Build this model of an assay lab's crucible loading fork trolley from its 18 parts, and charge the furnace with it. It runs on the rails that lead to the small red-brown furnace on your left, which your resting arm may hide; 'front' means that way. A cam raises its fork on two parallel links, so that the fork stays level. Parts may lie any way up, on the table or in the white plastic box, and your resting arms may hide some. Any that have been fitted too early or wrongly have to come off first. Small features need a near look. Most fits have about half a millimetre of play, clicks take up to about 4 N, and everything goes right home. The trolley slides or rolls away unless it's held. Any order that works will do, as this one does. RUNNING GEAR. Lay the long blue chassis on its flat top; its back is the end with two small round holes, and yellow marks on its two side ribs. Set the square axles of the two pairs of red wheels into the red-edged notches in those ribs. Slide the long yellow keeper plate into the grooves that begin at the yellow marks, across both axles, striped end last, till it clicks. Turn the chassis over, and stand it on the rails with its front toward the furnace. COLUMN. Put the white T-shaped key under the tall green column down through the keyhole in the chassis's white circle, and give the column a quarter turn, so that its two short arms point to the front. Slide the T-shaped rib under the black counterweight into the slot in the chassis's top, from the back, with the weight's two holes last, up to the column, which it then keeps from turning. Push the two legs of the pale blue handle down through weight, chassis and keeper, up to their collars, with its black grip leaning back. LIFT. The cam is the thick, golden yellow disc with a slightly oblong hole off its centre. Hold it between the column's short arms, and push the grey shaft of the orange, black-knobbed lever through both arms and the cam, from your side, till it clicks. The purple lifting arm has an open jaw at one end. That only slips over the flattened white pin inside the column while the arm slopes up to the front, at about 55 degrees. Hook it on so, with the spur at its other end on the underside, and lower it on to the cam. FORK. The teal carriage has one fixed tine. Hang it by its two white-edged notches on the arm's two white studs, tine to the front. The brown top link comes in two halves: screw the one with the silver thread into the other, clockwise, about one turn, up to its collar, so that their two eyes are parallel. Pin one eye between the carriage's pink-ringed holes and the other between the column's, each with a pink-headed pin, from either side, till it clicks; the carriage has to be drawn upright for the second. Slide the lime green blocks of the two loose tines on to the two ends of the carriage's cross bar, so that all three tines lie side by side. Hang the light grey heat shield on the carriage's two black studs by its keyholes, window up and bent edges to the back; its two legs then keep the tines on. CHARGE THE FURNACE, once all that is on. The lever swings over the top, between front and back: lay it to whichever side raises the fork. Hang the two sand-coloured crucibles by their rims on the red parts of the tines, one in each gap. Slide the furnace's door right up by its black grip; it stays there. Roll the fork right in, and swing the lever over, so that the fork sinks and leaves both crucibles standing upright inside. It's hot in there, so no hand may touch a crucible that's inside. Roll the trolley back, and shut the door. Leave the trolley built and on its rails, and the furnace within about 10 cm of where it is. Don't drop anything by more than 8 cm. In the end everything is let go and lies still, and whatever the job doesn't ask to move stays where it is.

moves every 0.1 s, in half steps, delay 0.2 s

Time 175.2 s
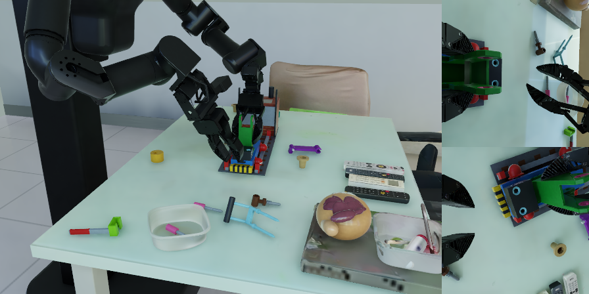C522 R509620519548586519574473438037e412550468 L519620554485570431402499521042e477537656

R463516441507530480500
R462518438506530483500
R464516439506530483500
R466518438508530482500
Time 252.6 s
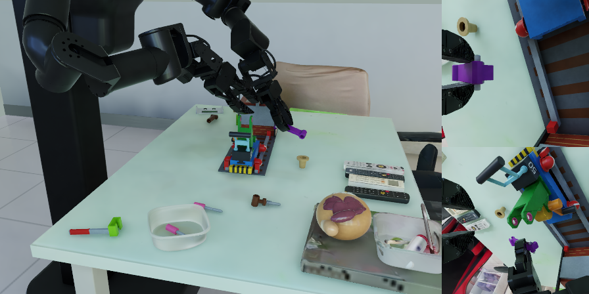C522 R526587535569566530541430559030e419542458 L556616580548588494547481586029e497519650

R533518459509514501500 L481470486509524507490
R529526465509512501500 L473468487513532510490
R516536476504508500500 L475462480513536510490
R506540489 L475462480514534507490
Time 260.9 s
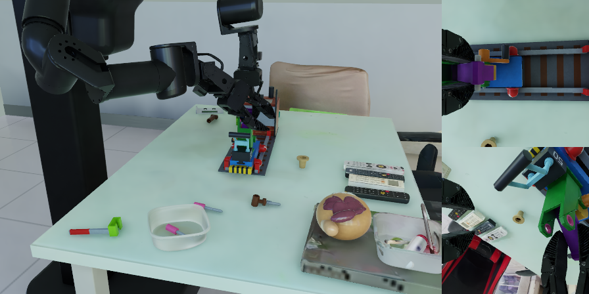C522 R534595525573563526547426548030e418543459 L521606564501600497597499477029e513487622

L501506508484498504500
L500506506484500504500
L500508504477500507500
L500508511484498504500
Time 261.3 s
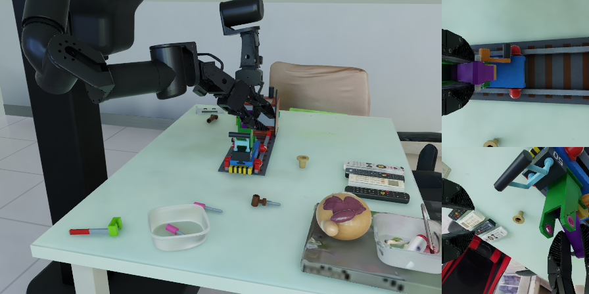C522 R534595525573563526547426548030e418543459 L521607565498599486597499477029e512488631

L500508506484500504500
L500510504478500505500
L499510509484498504500
L500510506484500504500
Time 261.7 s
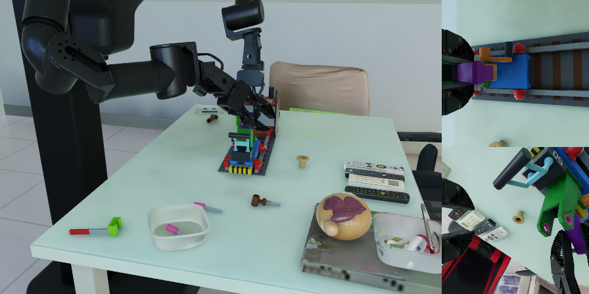C522 R534595525573563526547426548030e418543459 L521608566494595470597499477029e509490642

L500510504479500506500
L499510509485498506500
L500510506484498504500
L500512504479500506500
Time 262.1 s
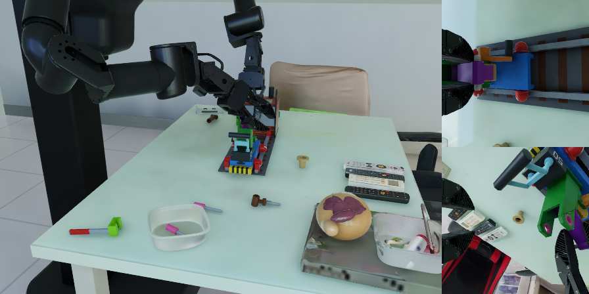C522 R534595525573563526547426548030e418543459 L521610566491591459597499477029e505494650

L499510509485498506500
L500510506484498504500
L499512503476500505500
L500512506484498504500
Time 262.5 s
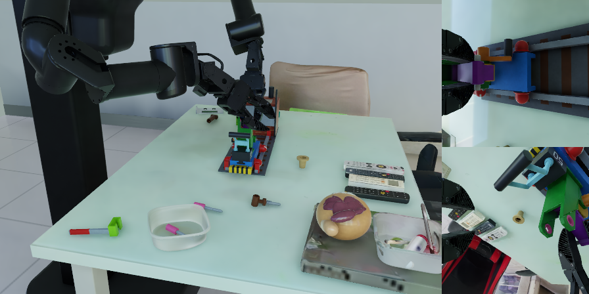C522 R534595525573563526547426548030e418543459 L521611566488584448597499476029e502497654

L500506504
hold
hold
hold
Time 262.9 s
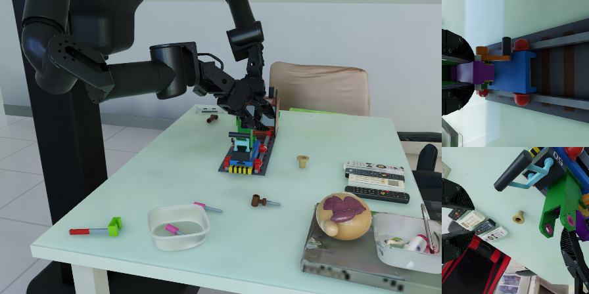C522 R534595525573563526547426548030e418543459 L521613567487580442597499477029e500500656

L500498500500500500516
L500498500500500500516
L500500500500500500513
L501500502500500500505
hold
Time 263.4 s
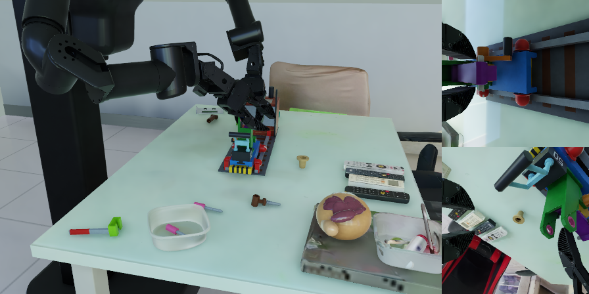C522 R534595525573563526547426548030e418543459 L521613567487580442597499477044e500500656

hold
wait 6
L505476517
L507452534501498502500
L514432544498484505533
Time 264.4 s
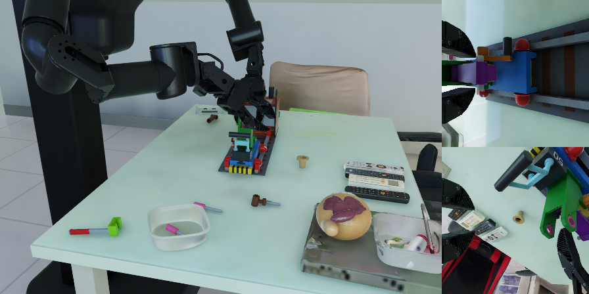C522 R534595525573563526547426548030e418543459 L521612568487580442597499477045e499499658

L512422545495470509533
L510422546495464509524
L510424541493464509509
L511430539492466507500
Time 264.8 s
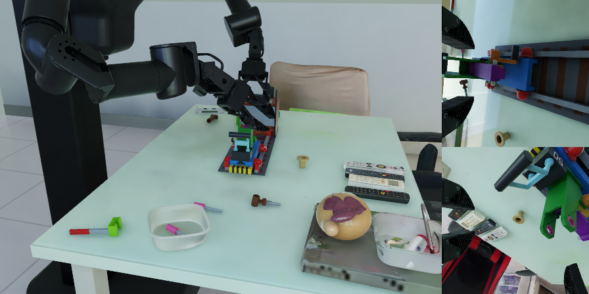C522 R534595525573563526547426548030e418543459 L524597578494579439600504495076e489493670

L513434538494466507500
L512444536495464509500
L514450535492464507500
L511464539492464507500
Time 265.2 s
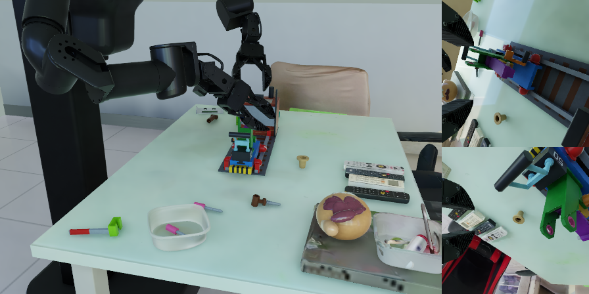C522 R534595525573563526547426548030e418543459 L526584587505576435597512521078e475491681

L512472540495464509500
L512482540495464509500
L514488540495466509500
L508498542496466510500
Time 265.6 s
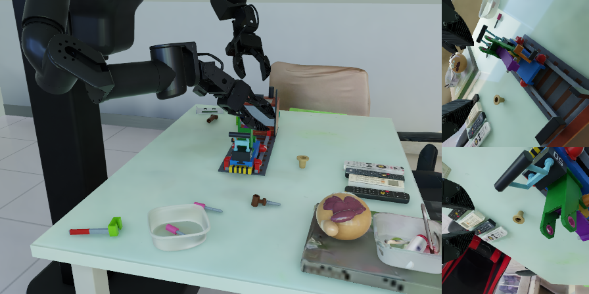C522 R534595525573563526547426548030e418543459 L529579595516574435589518542078e465492686

L512498540495464509500
L510500541497464508500
L510498541497464510500
L509498539497464510500e473492507
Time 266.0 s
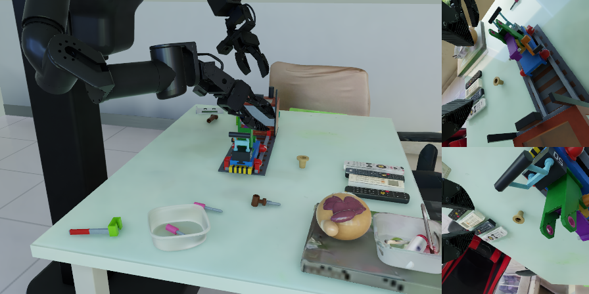C522 R534595525573563526547426548030e418543459 L531578604528573438573526563078e456494689

L509498539499464509500e474490506
L506502541502464510500
L506502541502464510500
L508500540501466508500
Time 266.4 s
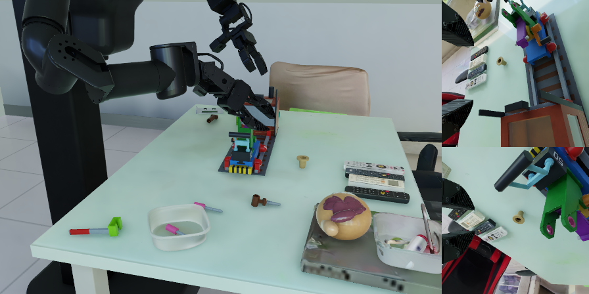C522 R534595525573563526547426548030e418543459 L534578612539575446551531580078e449493690

L509498539501466508500
L509498537501464508500
L511498537501464508500
L509500537501466508500
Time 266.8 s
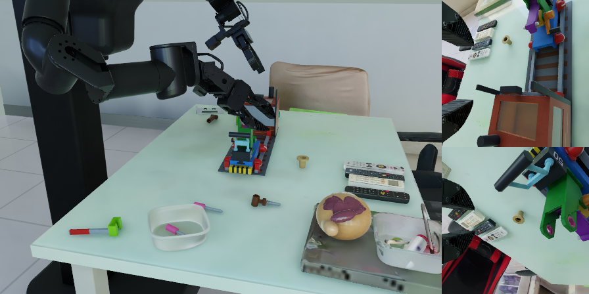C522 R534595525573563526547426548030e418543459 L536578622547579461522532592078e444494691

L507500538502466510500
L504502537500464511500e496490501
L506500536501464508500e498488501
L505502539502466510500
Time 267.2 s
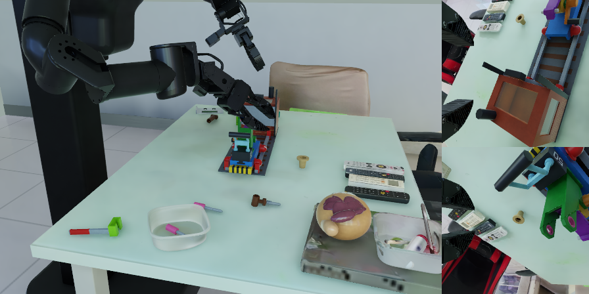C522 R534595525573563526547426548030e418543459 L538578630550582473498532595078e442494691

L506502536500466511500
L509500539502464510500
L509502537502466510500
L507502534500466511500
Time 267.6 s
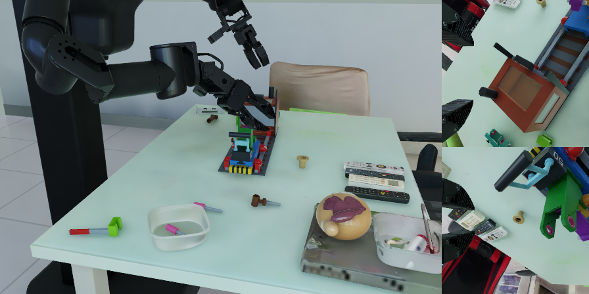C522 R534595525573563526547426548030e418543459 L540578639550586487471530591078e442493691

L506502536499466513500
L509502537499466513500
L511502539501466513500
L509510537501466513500
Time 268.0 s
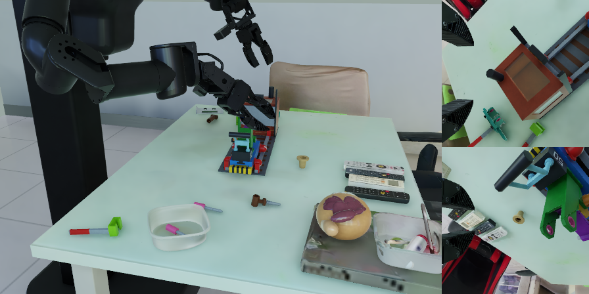C522 R534595525573563526547426548030e418543459 L542579649543590501443526578078e446494691

L509516537499466513500
L507530538500466515500
L509540537499466513500
L506554536499468513500
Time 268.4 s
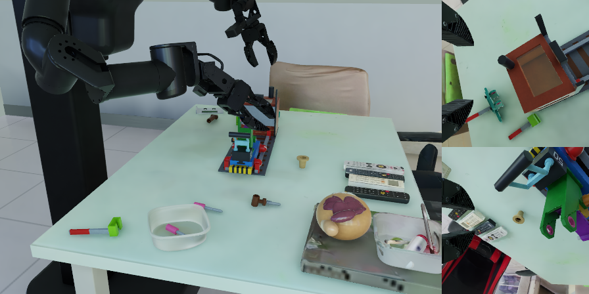C522 R534595525573563526547426548030e418543459 L544582657533594511422520560078e452493690

L505562539502468514500
L502544525502480510500
L502546521501482508500
L502560525500478511500
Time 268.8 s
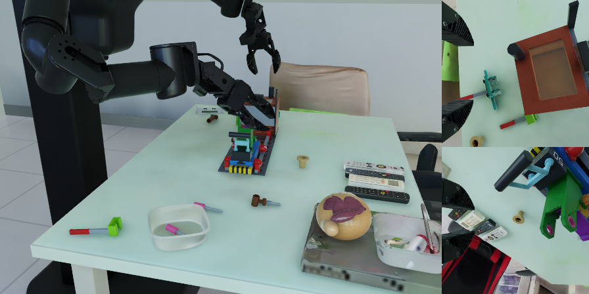C522 R534595525573563526547426548030e418543459 L545591664522596516410514542078e462493687

L500560526500480511500
L500560528502478510500
L500558526502478510500
L500550522501484508500
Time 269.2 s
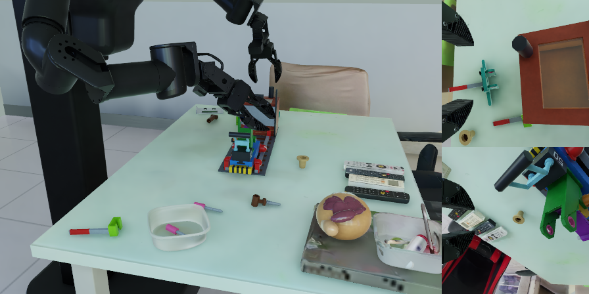C522 R534595525573563526547426548030e418543459 L546603669513597518404508526078e471493683

L499542520500488506500e527518482
L500536515500490506500e522520485
L499530507500490506500
L500524504500492504500
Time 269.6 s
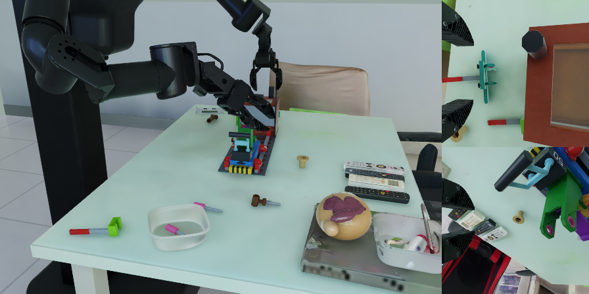C522 R534595525573563526547426548030e418543459 L547610673508598519402504517078e478494680

L501514504
L501512504501498502500
L502514499501496502500
L500516500499496503500
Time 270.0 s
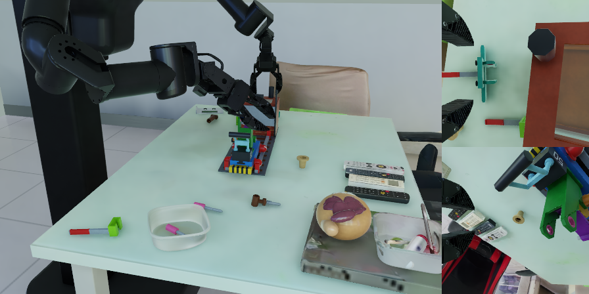C522 R534595525573563526547426548030e418543459 L547615675504598520401502511078e481496677

L501514504499496503500
L501512502501496502500
L501508497
L500504496
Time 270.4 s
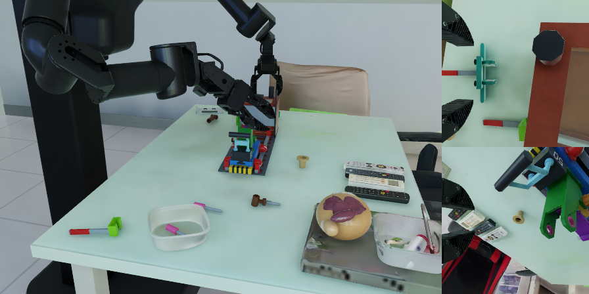C522 R534595525573563526547426548030e418543459 L547617676502598520400501508078e483497676

L500502496
L500502496
L500502496
hold
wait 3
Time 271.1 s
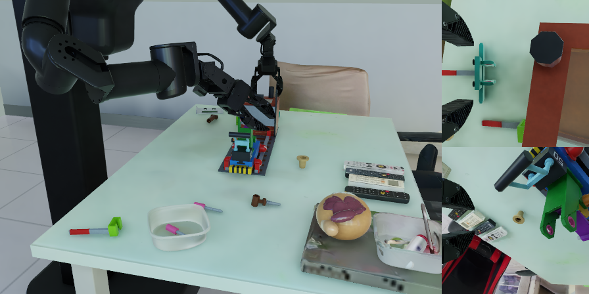C522 R534595525573563526547426548030e418543459 L547618675502598520400500508078e484498674

L498518501
L499532503
L496530506
L497524508
L497522508
L496520506
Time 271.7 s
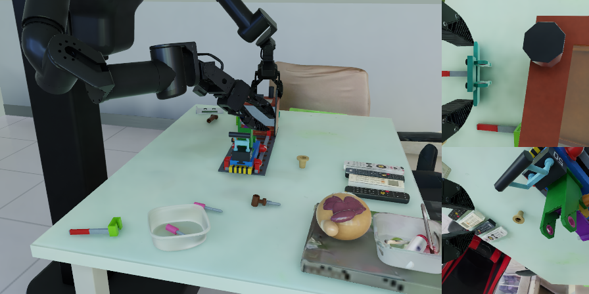C522 R534595525573563526547426548030e418543459 L547623676502598520400501508078e486500673

L496518506
L497510503
L497510503
L498514505
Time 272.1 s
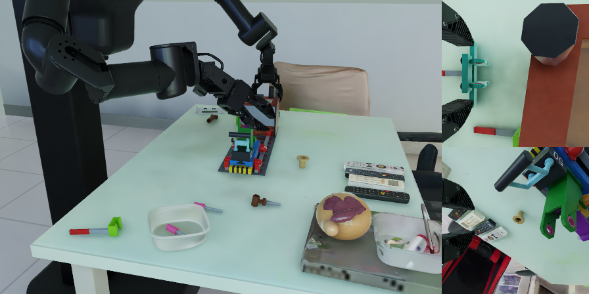C522 R534595525573563526547426548030e418543459 L547626676502598520400501508078e487502671

L498516505
L498508505500500500460
L499502503500500500460
L499500503500500500460
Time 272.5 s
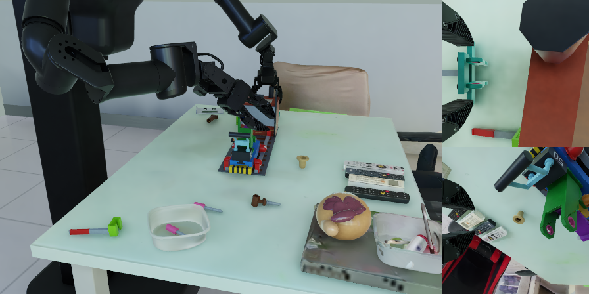C522 R534595525573563526547426548030e418543459 L547629677502598520400501508070e488503670

L497500503500500500460
L497500503500500500460
L497500503500500500460
hold
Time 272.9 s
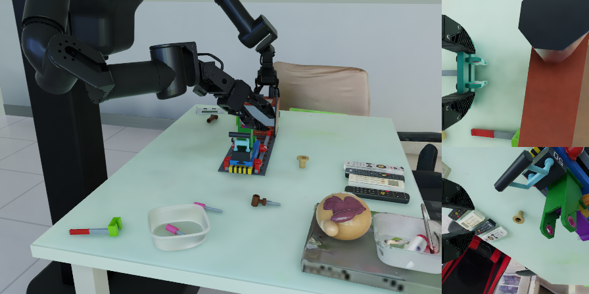C522 R534595525573563526547426548030e418543459 L547629677502598520400501508056e488503670

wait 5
L500470500
L501440497
L506412487497498499490
L505398470496500500490
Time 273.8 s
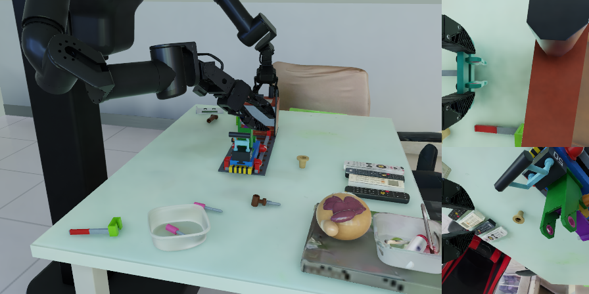C522 R534595525573563526547426548030e418543459 L546623678502598520400500508056e485500673

L508390462493500499490
L511388459492500497490
L510390461492500497490
L507390458492500497490
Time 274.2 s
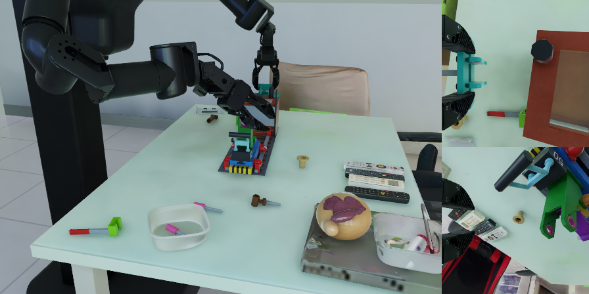C522 R534595525573563526547426548030e418543459 L545602672500598517400499508056e477493680

L507392452492500497490
L508394445490502497490
L507424437490502497490
L505454433490500496490
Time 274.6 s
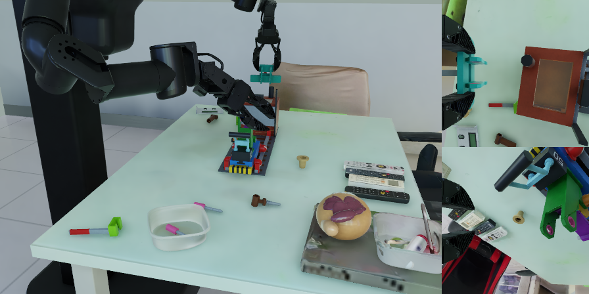C522 R534595525573563526547426548030e418543459 L545582663500599512400499509056e471490684

L498472432489502500490
L499480429489502500490
L498490425489502500490
L495496422489504500490
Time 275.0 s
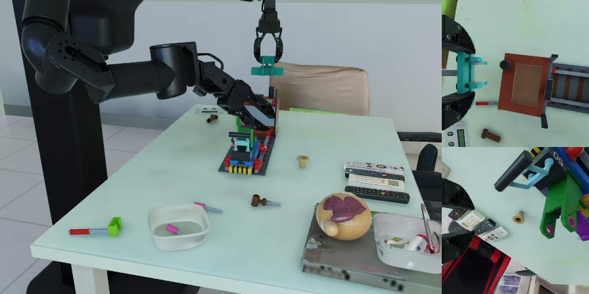C522 R534595525573563526547426548030e418543459 L545575650501600505400500508056e471489683

L498496451494502500490
L496496452494502500490
L492496438489502500490
L490496422489504500490
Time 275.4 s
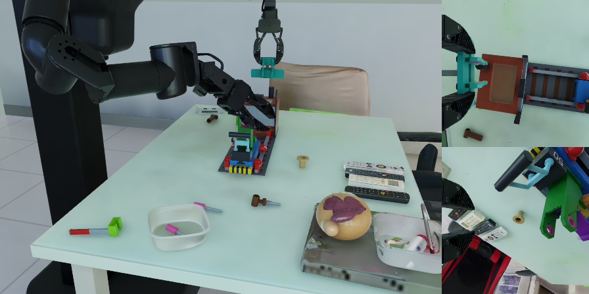C522 R534595525573563526547426548030e418543459 L543575639500600499400500509056e475489682

L496496454494502500490
L494496453494504500490e514512492
L489498440492502501490e515514490
L481500421488504503490
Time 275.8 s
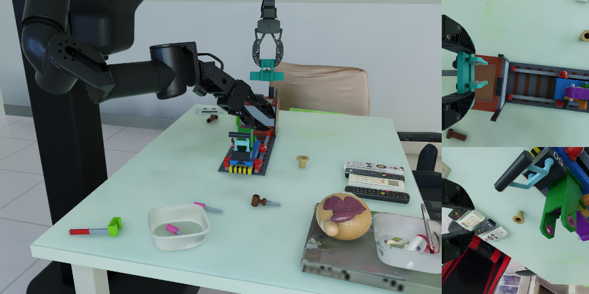C522 R534595525573563526547426548030e418543459 L542574627500600493401501510056e478489680

L491498450492504501490
L490496454494504500490
L484498440492504501490
L480498424490506502490
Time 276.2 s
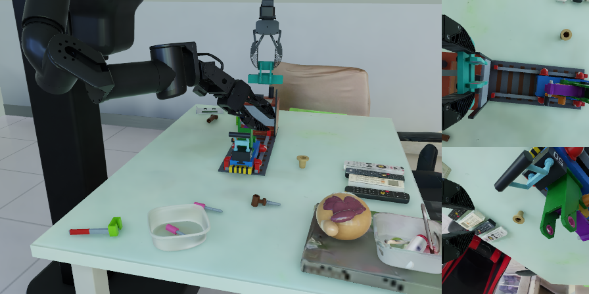C522 R534595525573563526547426548030e418543459 L539575616499599487401500512056e481490678

L489496452494504500490
L486496454492504501490
L480498441490504502490
L474498426490506502490
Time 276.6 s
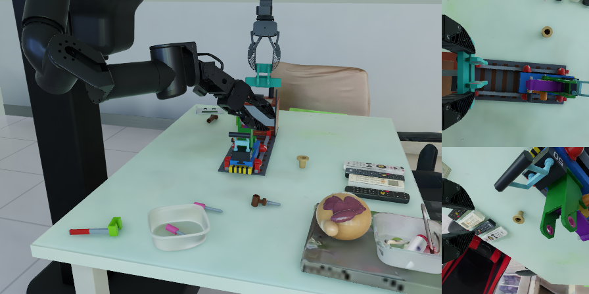C522 R534595525573563526547426548030e418543459 L536575605497598481401500515056e485491675

L486496454494504500490
L484510459494506500490
L477526449492506501490
L467532440490508502490
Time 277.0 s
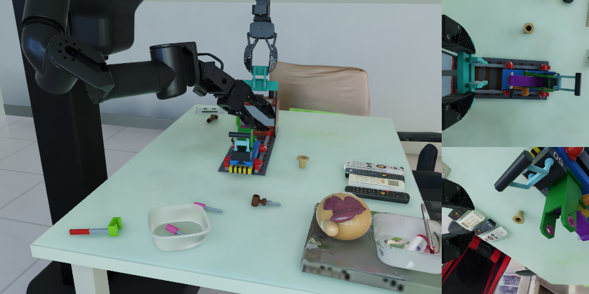C522 R534595525573563526547426548030e418543459 L532575594496597475402501517056e488492672

L473542450492506501490
L478550461494504502490
L482548471497504503490
L488528486e503522492
